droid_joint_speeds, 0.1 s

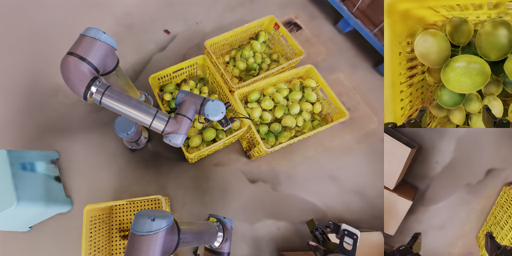R joints 45 -126 110 -93 -69 -40, 376 -440 429, 48 2 -87, 0 100 2, 88. L joints 33 -98 116 -110 -67 -144, 430 164 236, 35 20 -91, -94 7 -35, 77. Camera 89 -85 1158, 19 27 -95, 82 -57 0

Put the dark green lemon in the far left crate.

[0.00, 0.00, 0.00, 0.00, 0.00, 0.00, 0.00, 0.03, 0.08, 0.09, -0.19, 0.00, 0.04, 0.12]
